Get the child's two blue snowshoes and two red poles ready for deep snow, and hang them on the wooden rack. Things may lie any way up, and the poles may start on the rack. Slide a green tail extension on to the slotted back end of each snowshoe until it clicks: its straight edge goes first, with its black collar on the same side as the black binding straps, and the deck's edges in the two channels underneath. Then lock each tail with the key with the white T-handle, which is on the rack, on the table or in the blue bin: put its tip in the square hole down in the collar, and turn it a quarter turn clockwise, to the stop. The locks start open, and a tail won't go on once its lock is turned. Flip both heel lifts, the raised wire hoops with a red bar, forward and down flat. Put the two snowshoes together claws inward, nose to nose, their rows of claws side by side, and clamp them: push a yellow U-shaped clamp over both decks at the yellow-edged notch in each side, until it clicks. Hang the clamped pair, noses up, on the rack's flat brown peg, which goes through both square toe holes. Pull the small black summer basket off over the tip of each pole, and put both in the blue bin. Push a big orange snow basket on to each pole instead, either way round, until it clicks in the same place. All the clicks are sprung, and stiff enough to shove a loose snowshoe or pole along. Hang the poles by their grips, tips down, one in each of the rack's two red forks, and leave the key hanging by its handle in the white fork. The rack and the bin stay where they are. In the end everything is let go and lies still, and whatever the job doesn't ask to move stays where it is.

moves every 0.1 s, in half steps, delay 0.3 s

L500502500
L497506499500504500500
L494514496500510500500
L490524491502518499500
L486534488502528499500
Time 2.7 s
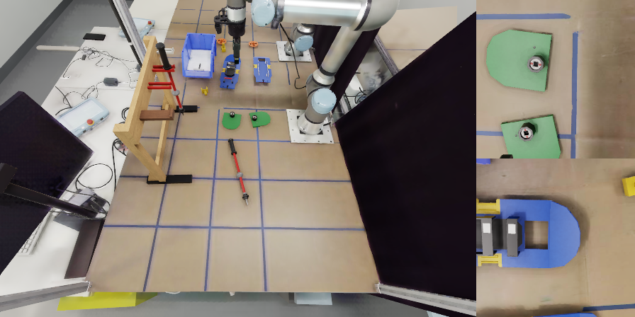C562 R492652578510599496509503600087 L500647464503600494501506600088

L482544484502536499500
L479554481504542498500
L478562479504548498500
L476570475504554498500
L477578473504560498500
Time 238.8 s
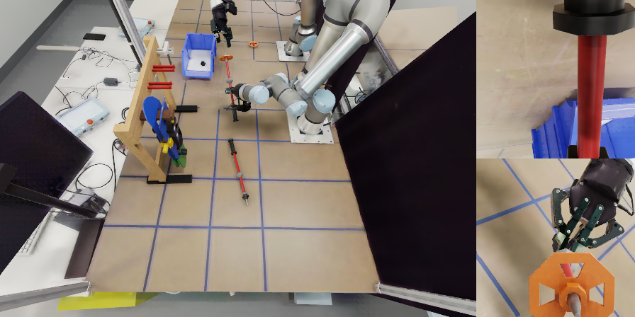C562 R483652498518559421442442443087 L492685457459556572409478465013

L432490444429538563490
L416480431416544573490
L402468423402550581490
L389454413392554588490
L378436409382554590490
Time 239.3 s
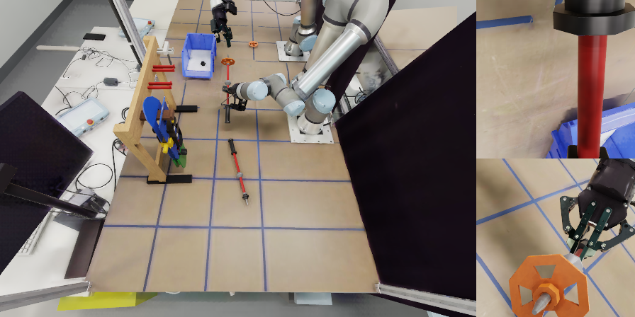C562 R483652498518559421442442443087 L486685453456563564412454484013

L372416405374554593490
L370396405369550591490
L372376409368546589490
L379360415369540585490
L391350423373534579490
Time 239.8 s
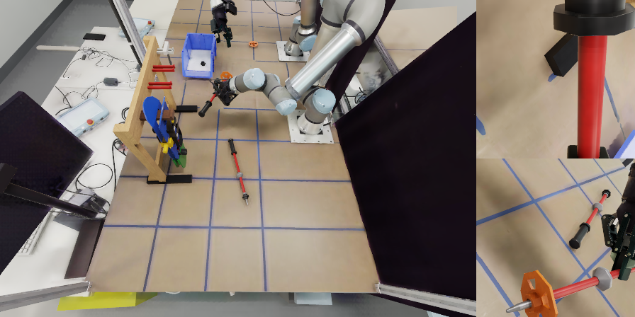C562 R483652498518559421442442443087 L470678440439569540444427540013

L404346433379528574490
L418348441389520565490
L436356451401514558490
L451370462415508550490
L464392472431504538490
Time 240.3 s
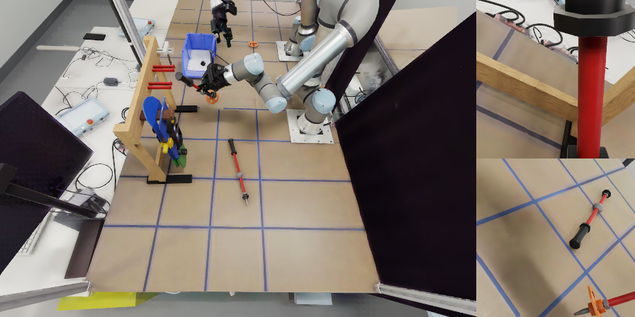C562 R483652498518559421442442443087 L452658427417554512486458589013

L477420482451502528490
L486448488468502518490
L491470495482500510490
L495484498491500504490
L497492499
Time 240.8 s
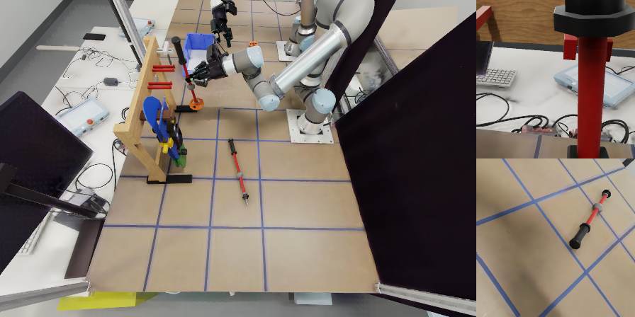C562 R483652498518559421442442443087 L445640421406534498496496600013

L497496499
hold
hold
hold
hold
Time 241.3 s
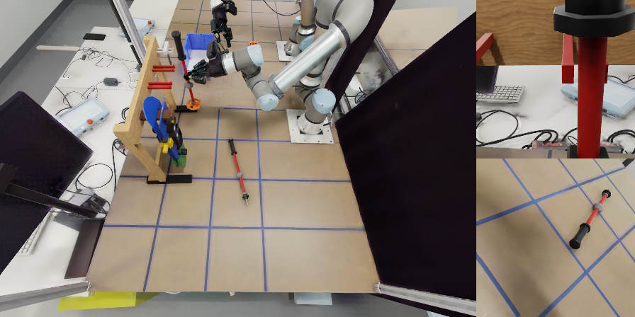C562 R483652498518559421442442443087 L444637421405531496496502600013

L489500500
L478500499
L465500500
L458502498
L454500498
L462502499
L466508497
L469514498501500502490
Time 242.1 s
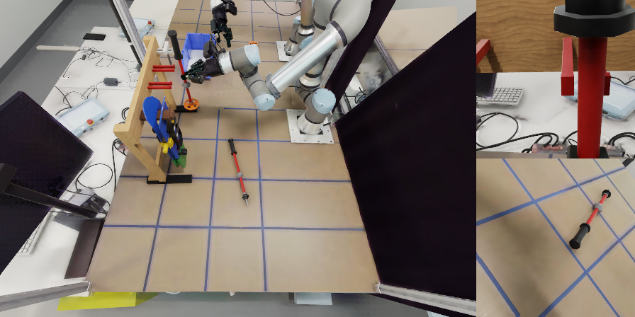C562 R483652498518559421442442443087 L440637421405531496496502600013

L476514499
L478516499
L480518500
L480520500
L480520500
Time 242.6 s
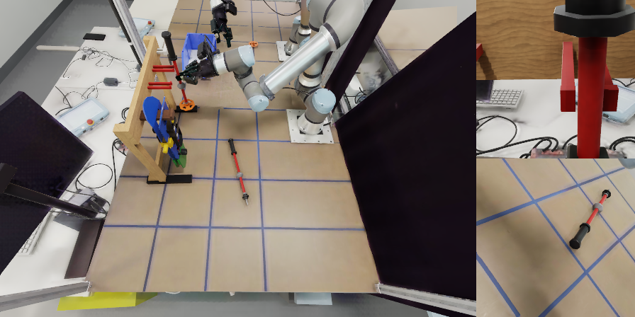C562 R483652498518559421442442443087 L435638420405531496496502600013

L482520499
L484518498
L484518498
L487516499
L487514499
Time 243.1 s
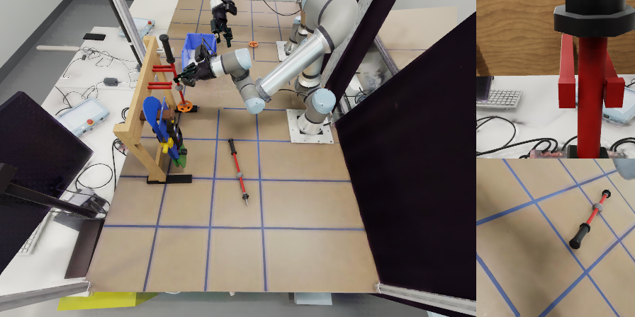C562 R483652498518559421442442443087 L432641420405531496496502600013

L489512500
L491512499
L491510499
L493510499
L493508499
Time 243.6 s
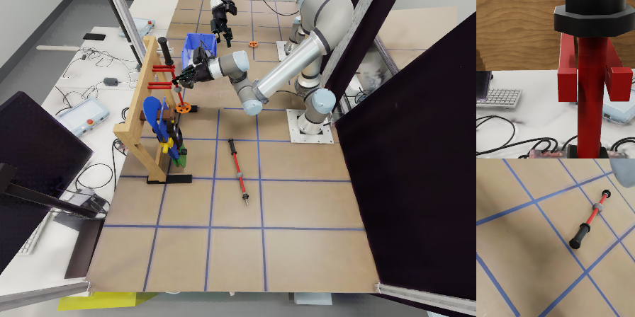C562 R483652498518559421442442443087 L430643420405531496496502600013

L494508501
L494508501
L494508501
L494508501
L494506501
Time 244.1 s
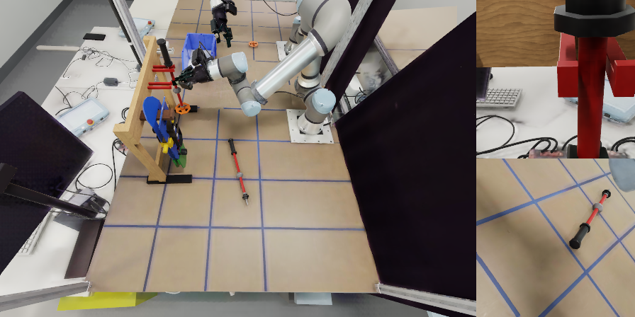C562 R483652498518559421442442443087 L429644420405531496496502600013

L496506500
L496506500
L496506500
L495508498
L496506500
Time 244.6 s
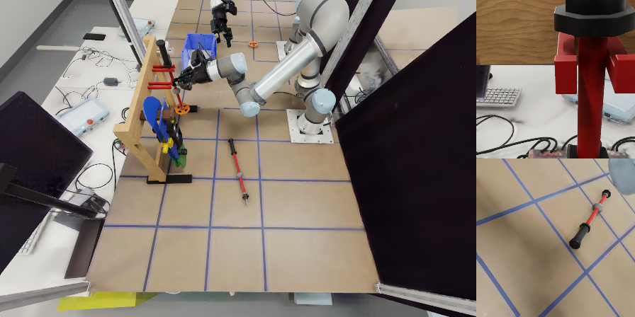C562 R483652498518559421442442443087 L428645420405531496496502600013

L496506500
L497504499
hold
hold
hold
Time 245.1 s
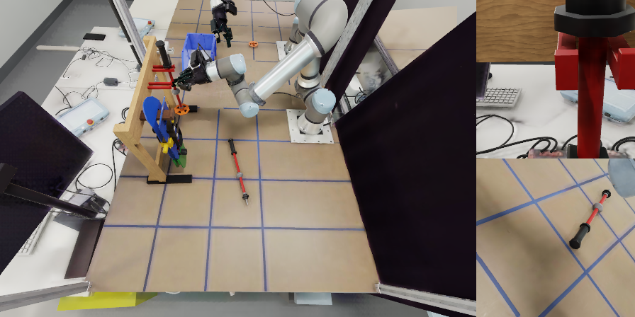C562 R483652498518559421442442443087 L427646420405531496496502600013

hold
L500504500
L498508501
L498510501
L497514499
L498512501
L498508501
L500506500500500500524
L501504502500500500524
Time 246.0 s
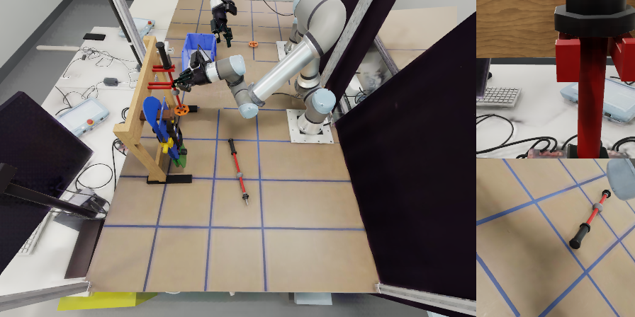C562 R483652498518559421442442443087 L427647420405531496496502600013

L501502502500500500524
L501502502500500500524
L513498501500500500522
L524494501500500500506
L535490500
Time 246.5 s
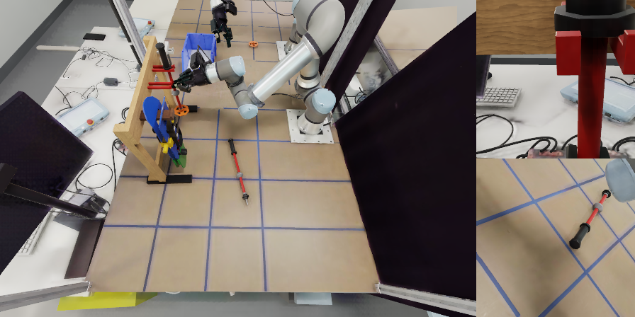C562 R483652498518559421442442443087 L426648420405530496496502600022

L539482501
L541482500
L539482501
L537484499
L538482501500500500540
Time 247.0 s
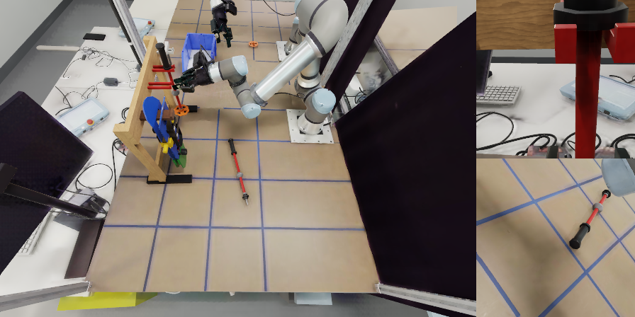C562 R483652498518559421442442443087 L430647420405531496496501600036

L539478501500500500540
L539474501500500500540
L541472500500500500540
L541472500500500500540
L541472500500500500530
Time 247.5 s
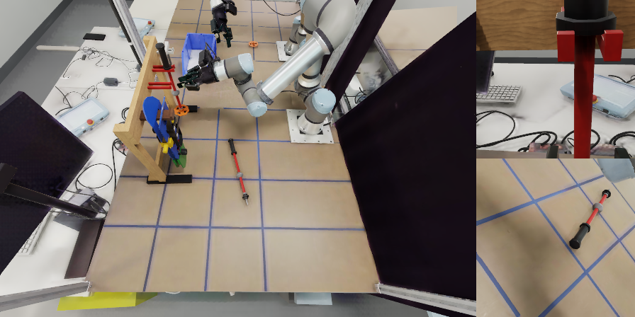C562 R483652498518559421442442443087 L436645421405530496496501600040

L532478499500500500515
L523484499500500500512
L514488498500500500509
L508492499
L504496500
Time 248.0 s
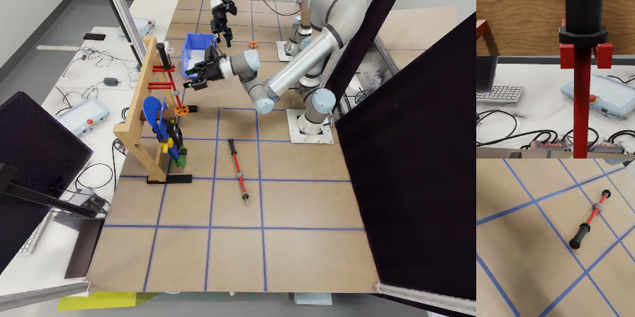C562 R483652498518559421442442443087 L441641421405531496496501600082

hold
hold
hold
hold
hold
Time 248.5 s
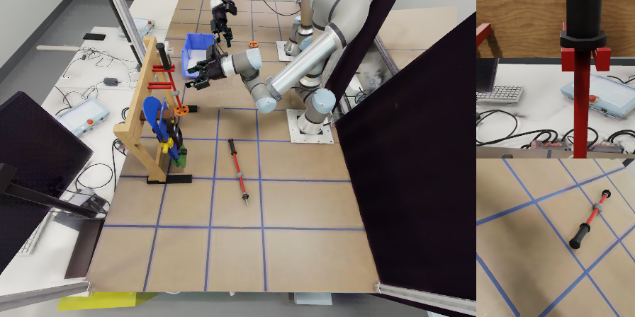C562 R483652498518559421442442443087 L443640421405531496496501600088

L498502496497500499500
L499510487494500496500
L498522475487500490500
L500536459480498485500
L502552443473496477500
L505568426466496471500
L510582411458498464500
L518596399451500456500
L526608389446504449500
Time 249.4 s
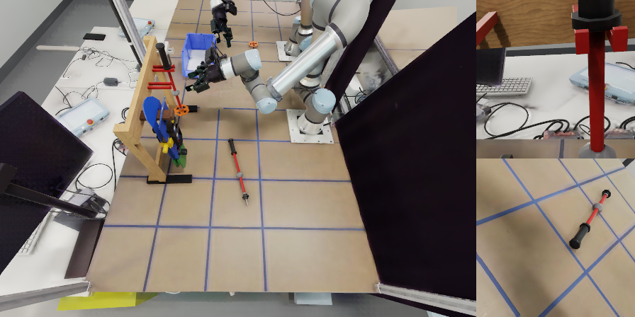C562 R483652498518559421442442443087 L443644417407536493496509599088

L538618381442508442500
L549626377442512436500
L564630375441518429500
L576632374442522425500
L589632377444528420500
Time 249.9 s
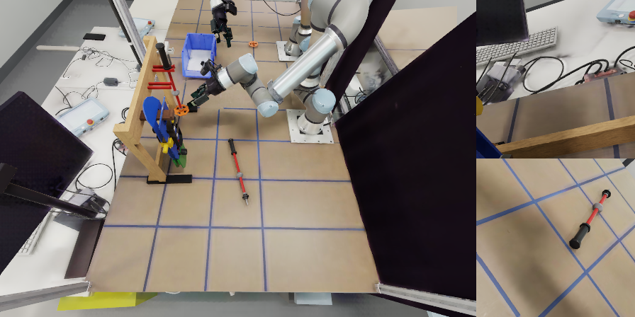C562 R483652498518559421442442443087 L446658402417553482502535594088

L602630382449534415500
L613626388453540411500
L623620395460544411500
L628612404464548411500
L632604413471552412500
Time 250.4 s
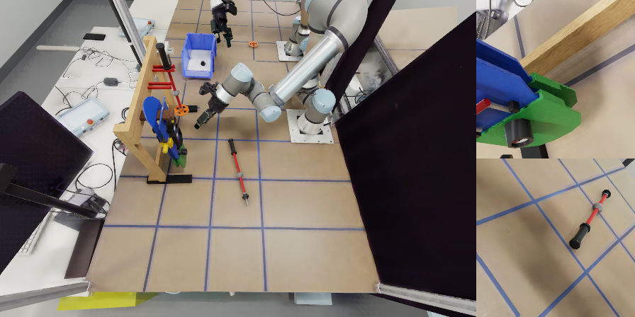C562 R483652498518559421442442443087 L458678383440575471531555578088

L634594423478554414500
L634582432484554418500
L630570442490552421500
L622560450495550428500
L613550458498546435500
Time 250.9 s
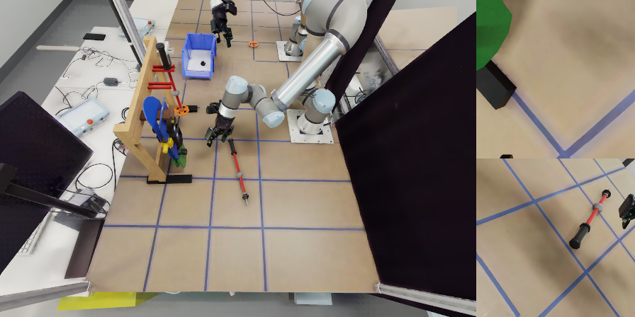C562 R483652498518559421442442443087 L477695369471590467571544555088

L601540466502542445500
L586532472504536453500
L567524480503528462500
L548516486503520472500
L531510491503512481500
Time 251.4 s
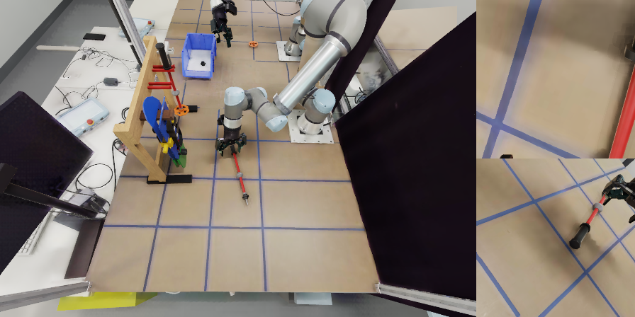C562 R483652498518559421442442443087 L495704362497595468593514533088

L517506495502508490500
L509502496500504496500
L503502497
hold
hold
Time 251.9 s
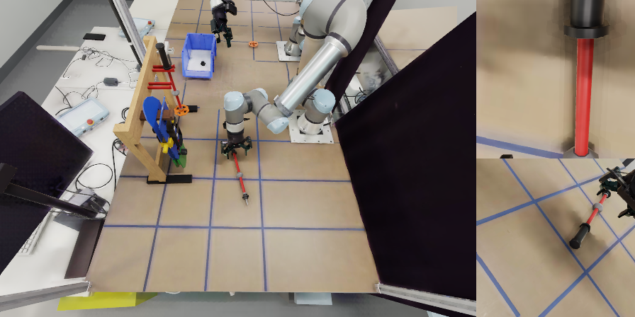C562 R483652498518559421442442443087 L502706360507595470597501523088

hold
hold
L503512497500500500460
L503522492500500500460
L502532490500500500460
L503540488
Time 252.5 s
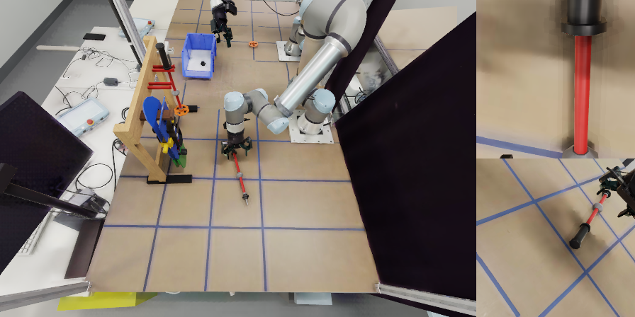C562 R483652498518559421442442443087 L502707359507595470598500522088

L503544486500500500464
L503546486502500499478
L503540486502498499493
L502540488
L502540488
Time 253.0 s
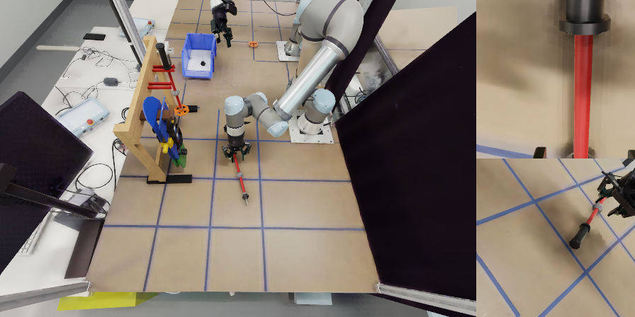C562 R483652498518559421442442443087 L503711358507595469598500522050

L502542488
L503544486
L503546486
L502538488
L502532490
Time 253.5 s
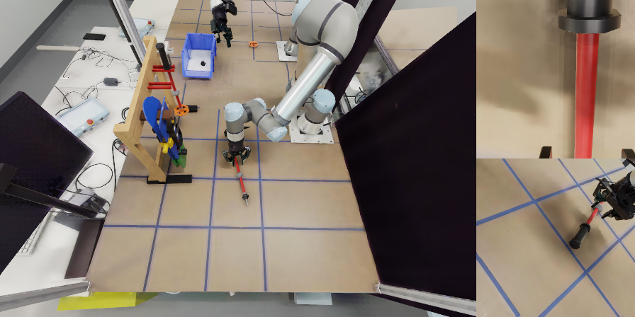C562 R483652498518559421442442443087 L503718356508595470597500523044

L501526493
L500518496
L501512497
L499506498500500500460
L500502500500500500460
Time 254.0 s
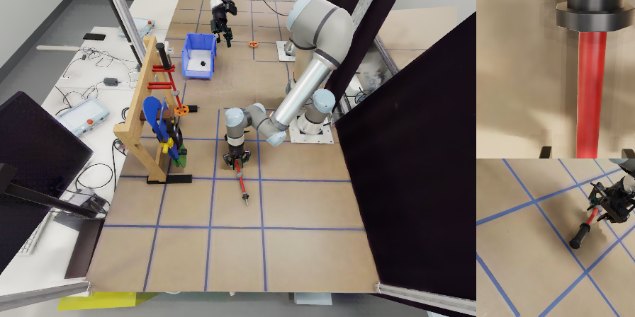C562 R483652498518559421442442443087 L503723354508595470597500523044

L498502501500500500460
hold
L498500501500500500463
L498500501500500500478
L498498501500500500488
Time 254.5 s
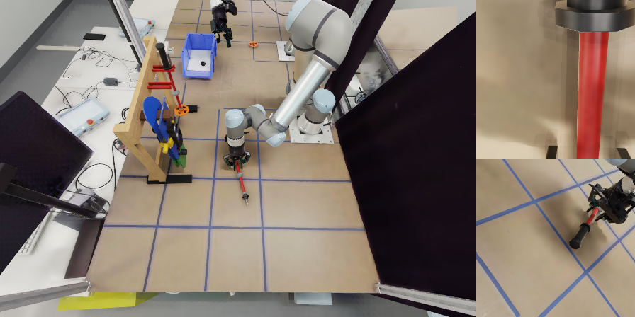C562 R483652498518559421442442443087 L504724353508595470597499523030

L498498501500500500488
L500498500500500500488
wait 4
L500488500
L500476500
L500464500
L499456498
L500454500
L500454500
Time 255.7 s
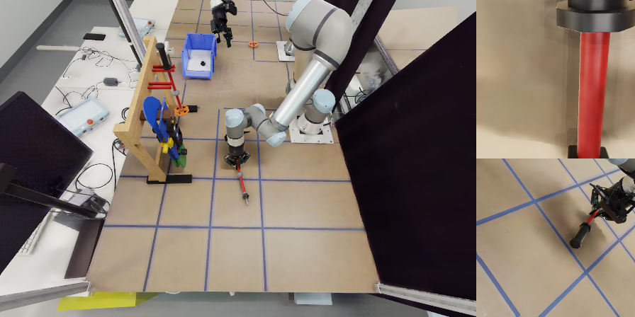C562 R483652498518559421442442443087 L504723354508595470597499523013

L500454500
L500452500
L500452500
L500450500
L500450500
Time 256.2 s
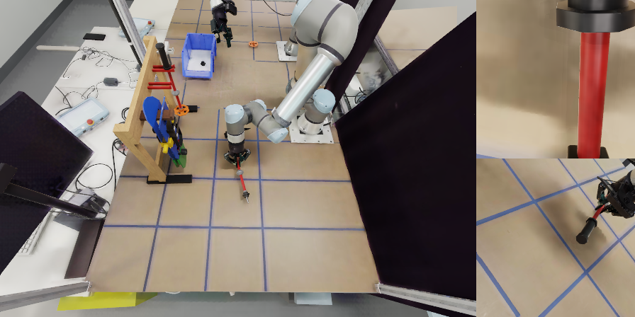C562 R483652498518559421442442443087 L504716354508595470597499523013

L500452500
L500464500
L500476500
L500486500
L500494500
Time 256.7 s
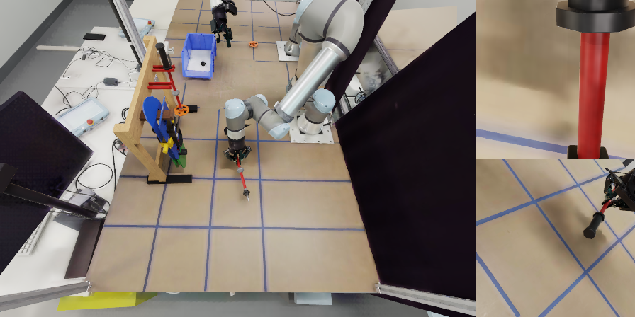C562 R483652498518559421442442443087 L504709354508595470597499523013

hold
hold
hold
hold
L498502501
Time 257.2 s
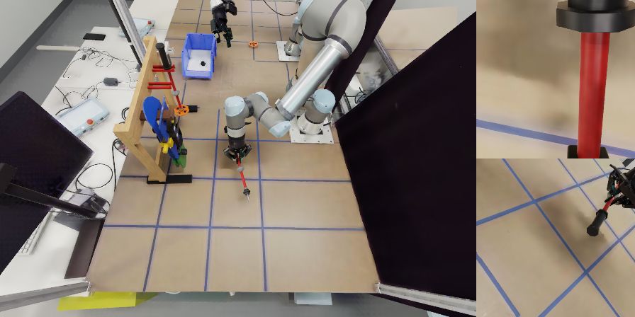C562 R483652498518559421442442443087 L504707353508595470597500523013

L497500503500494504490
L493496509501488508490
L490492517502478514490
L485486526503470518490
L479480533504460524490
L476474541506452528490
L475470548507446532490
L473466553511438535490
L471462558514434538490
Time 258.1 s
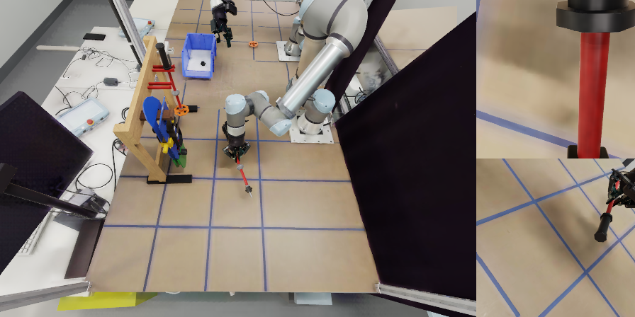C562 R483652498518559421442442443087 L502705356504596471593507535013

L469460564517428539490
L467456566519426540490
L469454570521422539490
L470452572523422538490
L470452572525422537490
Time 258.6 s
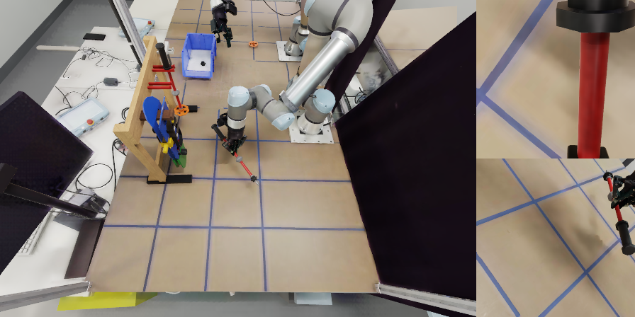C562 R483652498518559421442442443087 L497700364494597476575520563013

L471452574528422536490
L472452573529424533490
L474452572531426532490
L477454569530432529490
L480456565529436527490
